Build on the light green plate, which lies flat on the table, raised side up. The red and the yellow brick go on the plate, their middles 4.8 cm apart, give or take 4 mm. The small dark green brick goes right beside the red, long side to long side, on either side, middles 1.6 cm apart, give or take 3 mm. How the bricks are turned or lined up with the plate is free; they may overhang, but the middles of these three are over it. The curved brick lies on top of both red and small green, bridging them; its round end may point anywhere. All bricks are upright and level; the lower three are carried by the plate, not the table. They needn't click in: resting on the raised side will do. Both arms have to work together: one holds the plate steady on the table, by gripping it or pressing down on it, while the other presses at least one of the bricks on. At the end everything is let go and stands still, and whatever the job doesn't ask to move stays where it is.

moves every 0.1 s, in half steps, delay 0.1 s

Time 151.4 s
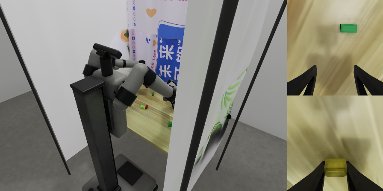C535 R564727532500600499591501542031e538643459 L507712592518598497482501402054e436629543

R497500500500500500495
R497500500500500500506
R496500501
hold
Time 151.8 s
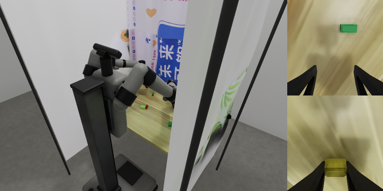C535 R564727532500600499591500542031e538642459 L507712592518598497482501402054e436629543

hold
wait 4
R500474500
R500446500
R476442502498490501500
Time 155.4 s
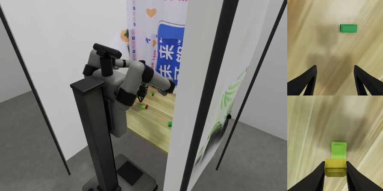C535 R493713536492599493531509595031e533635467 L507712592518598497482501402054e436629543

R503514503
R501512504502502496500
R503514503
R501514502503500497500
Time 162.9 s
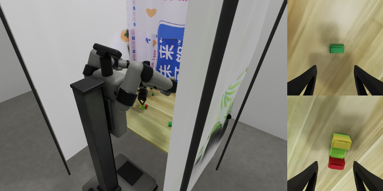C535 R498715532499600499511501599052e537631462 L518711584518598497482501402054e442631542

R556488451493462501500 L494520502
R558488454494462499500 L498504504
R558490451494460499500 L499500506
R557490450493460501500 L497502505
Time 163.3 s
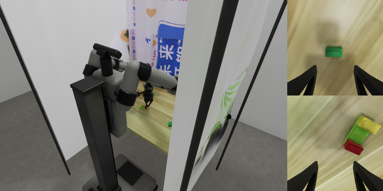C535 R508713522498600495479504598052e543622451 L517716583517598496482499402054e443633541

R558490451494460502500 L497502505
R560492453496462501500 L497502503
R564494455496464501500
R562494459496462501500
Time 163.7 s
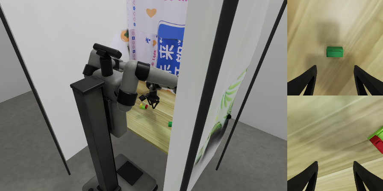C535 R518711513498600491451507587052e546616443 L517716583518598497482500402054e443633541

R561494457496462501500
R560492460497462503500
R559492461498462504500
R559494461498464504500
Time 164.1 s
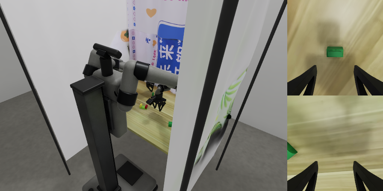C535 R526711505498599488431507572052e546613439 L517716584518598497482500402054e443633541

R558494460497464503500
R559496459497462503500
R556496458498462504500
R555500457497462505500
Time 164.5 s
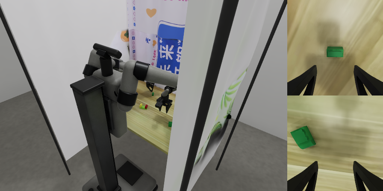C535 R539709497499599486412505547052e547612437 L517716584518598497482500402054e443633541

R551504455495464507500
R530506467497480505500
R524510472497484505500
R525512474497478505504
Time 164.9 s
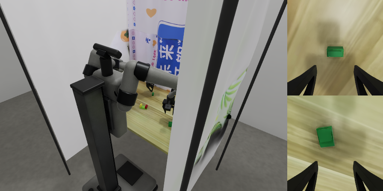C535 R546709491498599485405503530052e548614435 L517716584517598497482500402054e443633541

R524512472497478505505
R512512474498486504500
R502516483497494503500
R499518490e498498507
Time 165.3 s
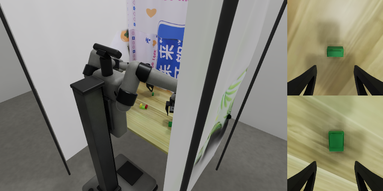C535 R550711488498599484402501519056e549617433 L517716584517598497482500402054e443633541

R499518496e498496510
R503514497
R498510510
R499512506
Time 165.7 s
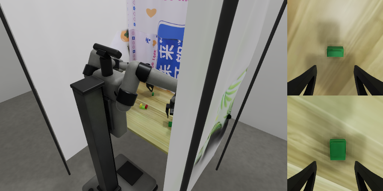C535 R550714485497598481402501519056e549618433 L517716584517598497482500402054e443633541

R498512504
R497514503
R500510503e496494508
R498506504e496492508
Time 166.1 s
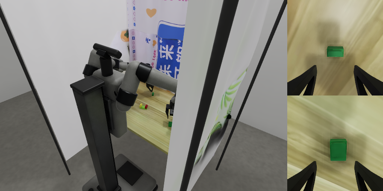C535 R550715485497598482402501519056e549618433 L517716584517598497482500402054e443633541

R501502504
R504498507
R504498507
R504498507
R502498506
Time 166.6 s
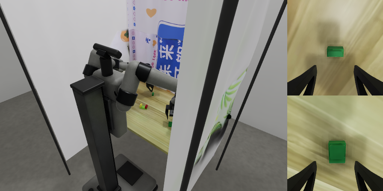C535 R550716485497598482402500519056e548618434 L517716584517598497482500402054e443633541

hold
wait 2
L503518500
L506532501501502502500
L504538499
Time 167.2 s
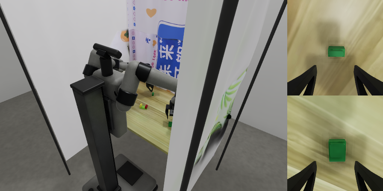C535 R550716485497598482402500519056e548618434 L516718586517599498483501402054e444634540

L511532488
L511518494
L509514498
L506516498
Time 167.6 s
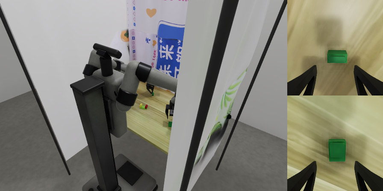C535 R550716485497598482402500519056e548618434 L517722585517599498482501402054e446636539

L506516495
L508514494
L507512496
L506508498
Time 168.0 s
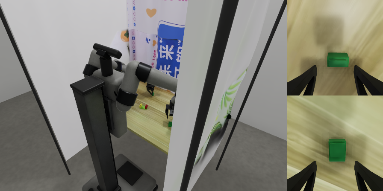C535 R550716485497598482402500519056e548618434 L517725585517599498482501402054e448637538

L505510496499502498495
L505512496499502498495
L503510495500500500492
L503506495500500500492
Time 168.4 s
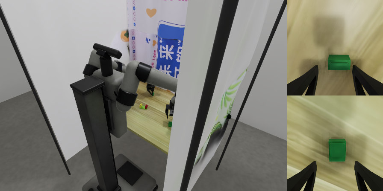C535 R550716485497598482402500519056e548618434 L518726585517599498481501402049e448638538

L506500495500502500492
L505500496499502498492
L505500496499500498492
L503502495500500500492
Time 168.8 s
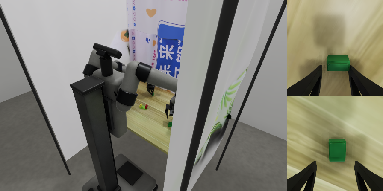C535 R550716485497598482402500519056e548618434 L518726585517599498482501402037e448638538

L502502496498500501492
L503500497500500500492
L503500497500500500492
L500500500500500500495
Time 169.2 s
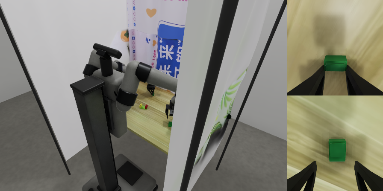C535 R550716485497598482402500519056e548618434 L518726584517598498481501402030e449638538

L497500500500500500495
L499500498500500500506
hold
hold
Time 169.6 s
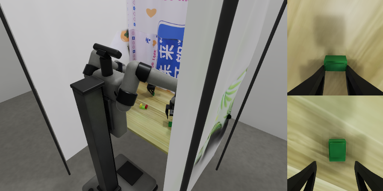C535 R550716485497598482402500519056e548618434 L519726584517598498481501402030e448638538

hold
L498474501
L500446500
L489440481
L479444465
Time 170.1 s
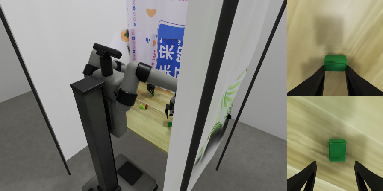C535 R550716485497598482402501519056e548618434 L518720581517598497481500402030e444636540

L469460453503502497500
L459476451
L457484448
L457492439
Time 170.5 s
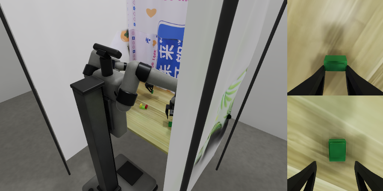C535 R550716485497598482402501519056e548618434 L513712571519598499480503402030e433634543

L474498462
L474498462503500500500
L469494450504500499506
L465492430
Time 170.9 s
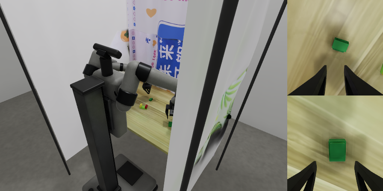C535 R550716485497598482402501519056e548618434 L508711561519598500480504402025e425635543

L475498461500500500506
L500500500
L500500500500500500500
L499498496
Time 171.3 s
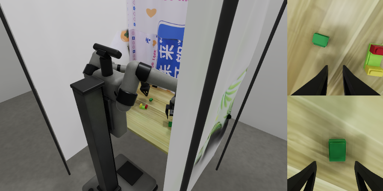C535 R550716485497598482402501519056e548618434 L504712556518598500480504402021e421637543

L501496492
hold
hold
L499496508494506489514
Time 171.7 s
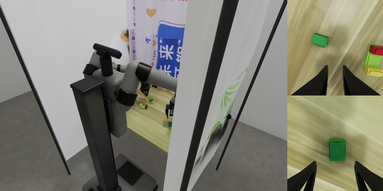C535 R550716485497598482402501519056e548618434 L505711555519598500479504402021e419637543

L497496518486512477500
L487502531484514472506
L481510534485512473500
L484516524485514473504
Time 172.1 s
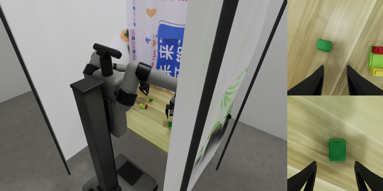C535 R550716485497598482402501519056e548618434 L506711558534593490471500404033e413635543

L486516524485514473505
L483520533488512473510
L484522531488510473507
L485524526488512473510
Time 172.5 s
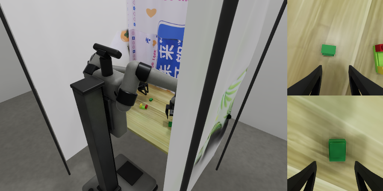C535 R550716485497598482402501519056e548618434 L505713563553581475460498408042e405638541

L487524522488512473508
L489524522490510472511
L494524518490510469508
L498520507493508482505
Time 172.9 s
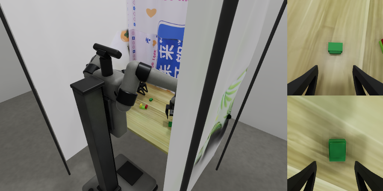C535 R550716485497598482402501519056e548618434 L503716569567566466453501412054e403643540

L508516491496504495500
L514508488
L516508492
L511510494
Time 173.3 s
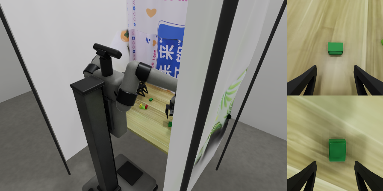C535 R550716485497598482402501519056e548618434 L504719567568564463452501412054e404647539

L509510495
L506510498
L506510498
L506510498
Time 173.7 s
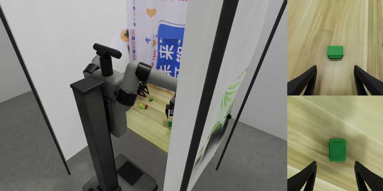C535 R550716485497598482402501519056e548618434 L506720566568564463451501413054e405648538

L503506497
L502504499
hold
hold
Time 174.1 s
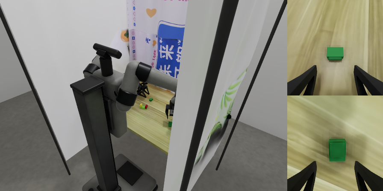C535 R550716485497598482402501519056e548618434 L507720566567564463451501413054e407649538

hold
L512512495
L522522489
L527524485
L523520486
L512516493
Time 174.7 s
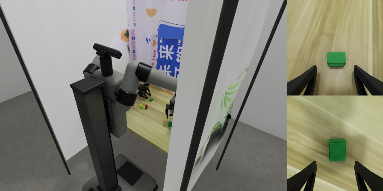C535 R550716485497598482402501519056e548618434 L511724564567564463451501413054e410652538

L508514494500498500496
L508512494
L508514494
L508512494
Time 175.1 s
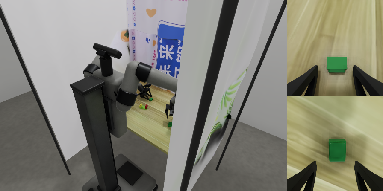C535 R550716485497598482402501519056e548618434 L513726563568564464452501412051e411653537

L506510495
L503508497
L503510497500500500495
L505510496500500500495
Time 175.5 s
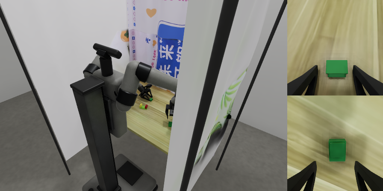C535 R550716485497598482402501519056e548618434 L514727562568564464452501412049e413654537

L505506496500500500492
L502502499500500500492
L498502501500500500492
L498502501500500500492
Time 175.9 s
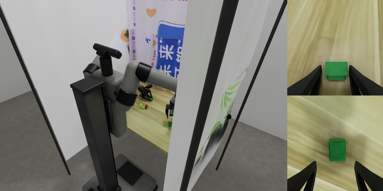C535 R550716485497598482402501519056e548618434 L515727562568564464452501412038e413655537

L497502500500500500492
L499502498500500500492
L499502498500500500492
L500502500500500500495
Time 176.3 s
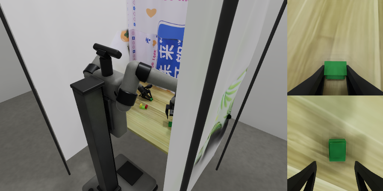C535 R550716485497598482402501519056e548618434 L514728562568564464452501412030e413655537

L500502500500500500495
L499502498500500500506
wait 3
L497482500
L497462500
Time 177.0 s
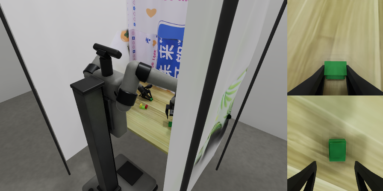C535 R550716485497598482402501519056e548618434 L514728562568564464452501412030e413654537

L501466502506500513500
L504478507516500526500
L511478507520502530500
L512478505521502529500
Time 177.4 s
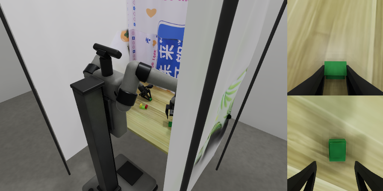C535 R550716485497598482402501519056e548618434 L512726561556577468452498412030e413649539

L510480509521500529500
L517480502519502529500
L517480502519502529500
L518478500519502529500
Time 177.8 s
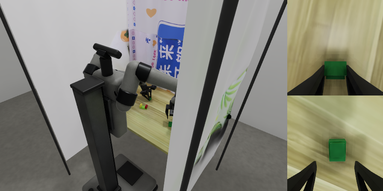C535 R550716485497598482402501519056e548618434 L512726562537591481453500412030e420643541

L514482498517502530500
L513484503517502530500
L511484501517502530500
L513482500517502530500
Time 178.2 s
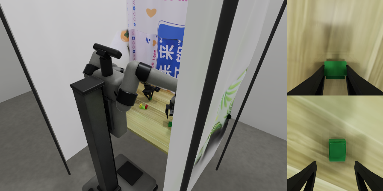C535 R550716485497598482402501519056e548618434 L512725562518598491452500412030e430640542

L514482498517502530500
L516482500518502532500
L514484498518502532500
L516482497517502530500
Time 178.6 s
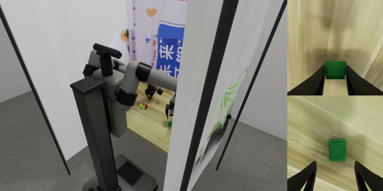C535 R550716485497598482402501519056e548618434 L512725562491599505452500412030e445635538

L516482494517500530500
L515484496517500530500
L516484494517502530500
L516484494517502530500
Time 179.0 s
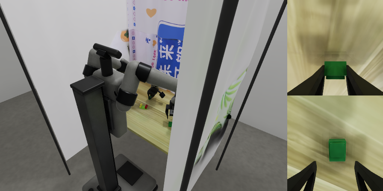C535 R550716485497598482402501519056e548618434 L512724563471595516452500412030e459633531

L516500492511500517500
L517518489
L507526489
L497522500
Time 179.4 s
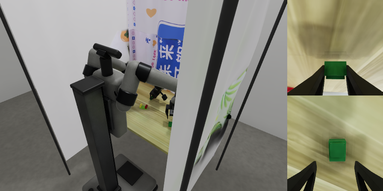C535 R550716485497598482402501519056e548618434 L515724562462590522451501413030e469634523

L503506500499500498518
L507498496499500498518
L507496496499500498512
L507496496
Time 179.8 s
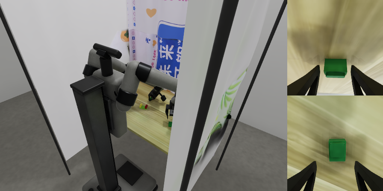C535 R550716485497598482402501519056e548618434 L513727563461589522452501412046e469635522

L507496496
L507496496
L509478495499500498509
L512462493499500498509
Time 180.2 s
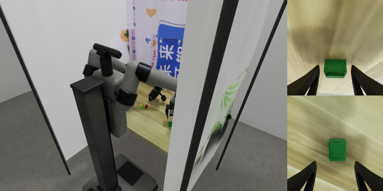C535 R550716485497598482402501519056e548618434 L514726563462590522452501412048e469634522

L518430493500500500506
L519408492
L508436501
L501474507
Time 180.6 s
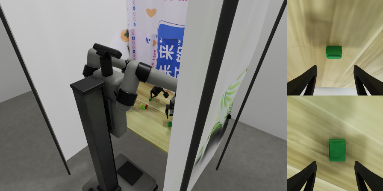C535 R550716485497598482402501519056e548618434 L519712560463590523450502413054e469628524

L490502503
L490504501
L493502501
L493502501
L493502501
L496502501
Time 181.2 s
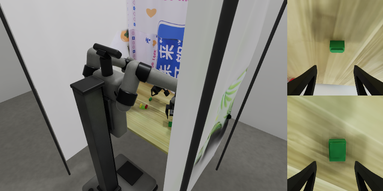C535 R550716485497598482402501519056e548618434 L519712560463590523451502413054e469626524

hold
hold
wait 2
L496494501493502488500
L490490503487500475500
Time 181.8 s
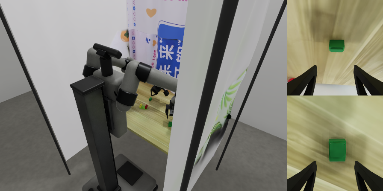C535 R550716485497598482402501519056e548618434 L518712560463591521451500413054e467626526

L478486521486498467500
L471486534487496469500
L467494530486496470500
L472500516483498470500
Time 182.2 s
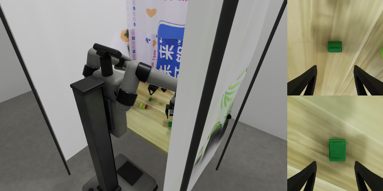C535 R550716485497598482402501519056e548618434 L515710561483598510451501413054e451625537

L473502515484498469500
L471502519486498470500
L470508517486498470500
L473510515483498470500
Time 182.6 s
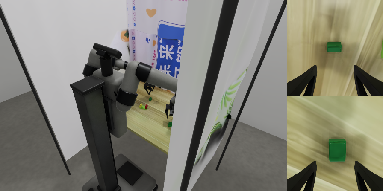C535 R550716485497598482402501519056e548618434 L512710563505600498452501412054e434629543

L482516510490498482500
L489520506
L506516498
L510510499
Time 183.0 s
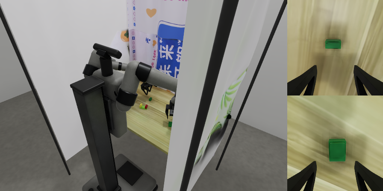C535 R550716485497598482402501519056e548618434 L508713564515599491453499412054e424632544

L507510502
L504512505
L507512505
L508508504
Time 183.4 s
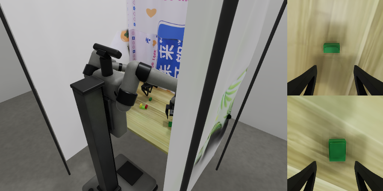C535 R550716485497598482402501519056e548618434 L509715563515598491453499412054e425633544

L507504505
L504500505
L504500505
L504498505
L504500505
